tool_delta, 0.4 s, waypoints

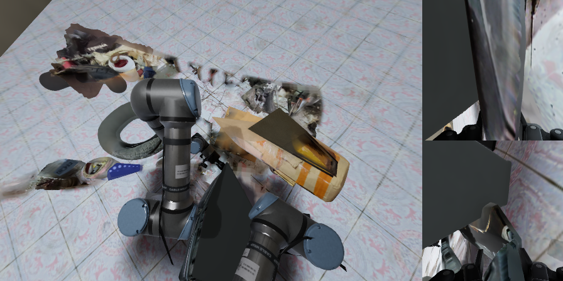R -102 941 -378, 39 42 82, 13 85 -50, 46. L 40 959 166, 65 38 -66, -26 93 27, 40. Camera 1017, -7 92 38, 100 7 0

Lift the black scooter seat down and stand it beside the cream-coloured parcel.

R499501503500500500528 L501502501500501500531
